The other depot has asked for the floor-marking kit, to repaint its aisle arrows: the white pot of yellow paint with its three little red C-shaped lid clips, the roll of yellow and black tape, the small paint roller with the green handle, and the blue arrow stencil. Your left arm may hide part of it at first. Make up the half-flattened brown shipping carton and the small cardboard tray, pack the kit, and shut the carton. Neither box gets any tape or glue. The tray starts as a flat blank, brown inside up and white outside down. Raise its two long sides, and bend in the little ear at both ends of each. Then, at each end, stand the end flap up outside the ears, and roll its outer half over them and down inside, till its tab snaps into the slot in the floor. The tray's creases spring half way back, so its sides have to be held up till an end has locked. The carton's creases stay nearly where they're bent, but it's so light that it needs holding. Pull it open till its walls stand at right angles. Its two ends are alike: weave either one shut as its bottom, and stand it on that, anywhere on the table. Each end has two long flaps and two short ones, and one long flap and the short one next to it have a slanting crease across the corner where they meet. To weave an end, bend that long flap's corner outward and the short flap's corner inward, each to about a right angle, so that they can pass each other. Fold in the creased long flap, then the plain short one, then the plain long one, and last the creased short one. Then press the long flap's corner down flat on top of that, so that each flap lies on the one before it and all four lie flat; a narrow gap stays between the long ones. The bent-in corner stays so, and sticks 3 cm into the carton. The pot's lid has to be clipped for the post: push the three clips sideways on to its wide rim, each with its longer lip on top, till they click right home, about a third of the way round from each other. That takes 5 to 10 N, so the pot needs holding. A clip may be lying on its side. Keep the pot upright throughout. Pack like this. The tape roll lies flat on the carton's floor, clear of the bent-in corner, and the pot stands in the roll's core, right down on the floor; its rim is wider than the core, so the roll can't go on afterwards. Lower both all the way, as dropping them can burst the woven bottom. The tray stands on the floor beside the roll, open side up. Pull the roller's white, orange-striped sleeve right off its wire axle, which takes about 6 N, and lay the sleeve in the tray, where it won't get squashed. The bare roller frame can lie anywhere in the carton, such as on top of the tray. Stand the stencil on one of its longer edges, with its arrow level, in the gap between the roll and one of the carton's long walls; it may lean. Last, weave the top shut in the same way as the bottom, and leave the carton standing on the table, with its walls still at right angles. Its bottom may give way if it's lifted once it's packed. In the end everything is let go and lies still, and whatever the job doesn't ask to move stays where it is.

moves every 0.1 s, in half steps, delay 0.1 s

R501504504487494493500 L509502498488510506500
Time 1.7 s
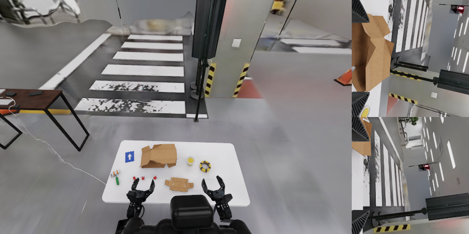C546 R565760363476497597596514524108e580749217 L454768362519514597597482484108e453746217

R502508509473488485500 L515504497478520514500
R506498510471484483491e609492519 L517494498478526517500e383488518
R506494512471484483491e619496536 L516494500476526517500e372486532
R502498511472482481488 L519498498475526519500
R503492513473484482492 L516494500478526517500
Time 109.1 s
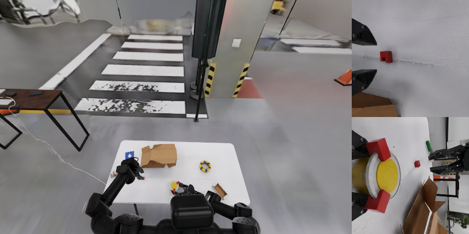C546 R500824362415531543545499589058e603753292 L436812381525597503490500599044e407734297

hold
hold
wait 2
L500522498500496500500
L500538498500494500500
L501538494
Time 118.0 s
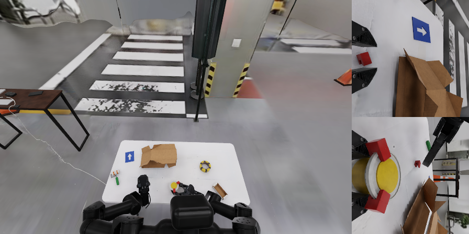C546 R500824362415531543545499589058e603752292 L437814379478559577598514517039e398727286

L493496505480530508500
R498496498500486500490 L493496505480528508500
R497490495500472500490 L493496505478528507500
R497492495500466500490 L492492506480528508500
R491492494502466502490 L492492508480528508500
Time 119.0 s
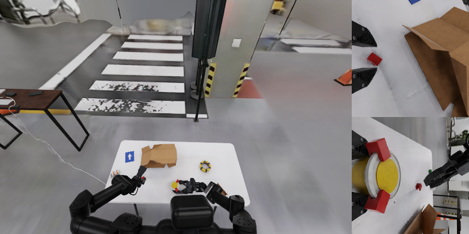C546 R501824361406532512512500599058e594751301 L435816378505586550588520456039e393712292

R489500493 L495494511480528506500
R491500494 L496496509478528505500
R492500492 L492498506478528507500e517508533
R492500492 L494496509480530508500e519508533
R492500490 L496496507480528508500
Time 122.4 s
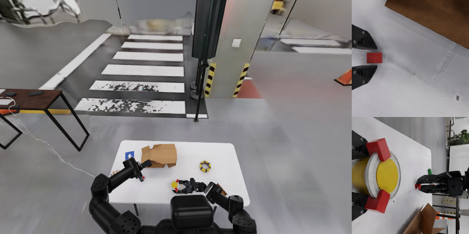C546 R501824362406531512512499599058e593751301 L434826380509599505549500413030e407716312

R492500490 L500502500500498500477
R492500490 L500500498500500500483
R492500490 L500500498500500500490
R492500490 L498500498500500500490
R492500490 L497500497500498500490
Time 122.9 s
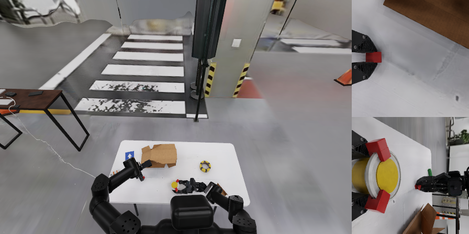C546 R501824362406531512512499599058e593751301 L434826380509599505549500413018e407716312

R492500490
R492500490
R492500490
R492500490
R492500490
R492500490
R492500490
R492500490
R492500490
R492500490
R492500490
R492500490
R492500490
R495500495 L502470500
R497500497 L504440501500502500490
R497500497 L505446507
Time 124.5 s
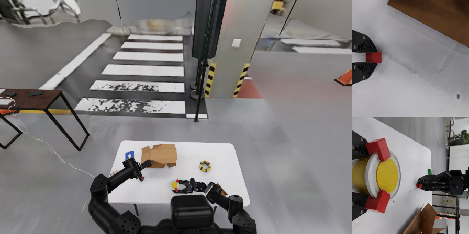C546 R501824362406531512512500599058e593751302 L434821379509599505550500413018e405715312

R497500497 L525460498500510500490
R497500497 L547462484500516500490
R497500497 L542468489500514500490
R497500497 L544480488500516500490
R497500497 L556484480500522500490
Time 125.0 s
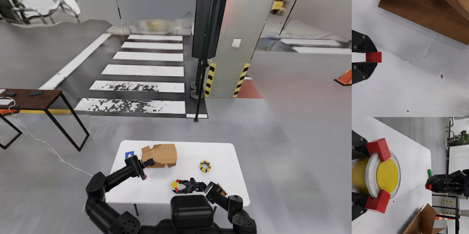C546 R501824362405531512512500599058e592752302 L441813377509600504541500409018e404710312

R497500497 L573482476500526500490
R497500495 L544488486500516500490
R497500495 L546490486500516500490
R497500497 L555486482500520500490
R497500495 L575482476500526498490e515508514
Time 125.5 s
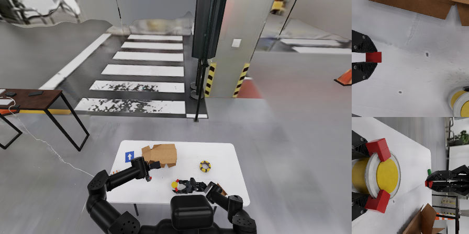C546 R501824362405531512512500599058e592752302 L456809372510599502524500403018e406710314

R497500495 L544488488500516500490e509510506
R497500495 L547492484500516500490
R497500495 L558486480500520500490
R497500495 L576482474498526498490
R497500495 L544488488500516500490
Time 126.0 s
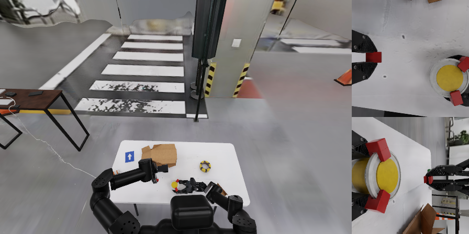C546 R501824362405531512512500599058e592752302 L470806367511599500507500400018e409710318

R497500495 L544490488500516500490
R497500495 L555490482500520500490
R497500495 L567488478500524500490
R497500495 L538492486500514500490
R497500495 L527508492500508500490
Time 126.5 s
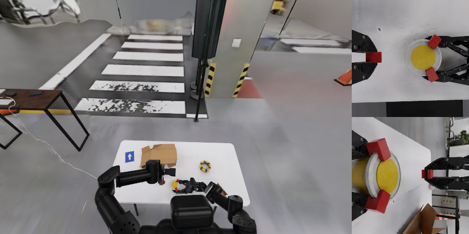C546 R501824362406531512512500599058e592752302 L482803363511599499493500400018e414710322

R497500495 L522522493500506500490
R497500495 L525524491500508500490
R497500495 L513522495
R497500495 L509522498
R497500495 L505520497
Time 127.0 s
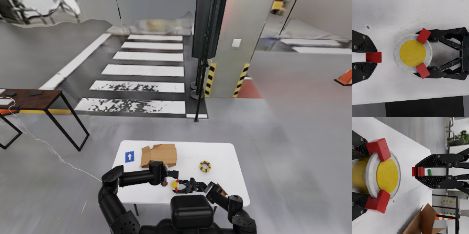C546 R501824362406531512512500599058e592752302 L485808362511599499489500401018e417712324

R497500495 L507518497
R497500495 L506516499
R497500495 L504516499
R497500495 L504516499
R497500495 L504512499
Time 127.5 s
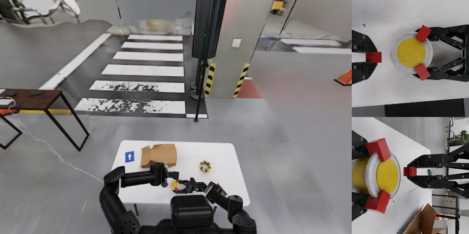C546 R501824362406531512512500599058e592752302 L486812362511599499489500401018e418714324

R497500495 L502506498
R497500495
R497500495
R497500495
R497500495
R497500495
R497500495
R497500495
R497500495
R497500495
R497500495
R497500495
R497500495
R497500495 L511502507
R497500495 L518504512
R497500495 L518504512
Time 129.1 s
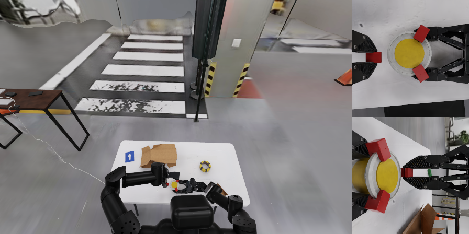C546 R501824362406531512512500599058e592752302 L488813363510599499488500401018e420715325

R497500495 L511502507
R497500495 L510500500
R497500495 L509500498
R497500495 L509500498
R497500495 L511500498
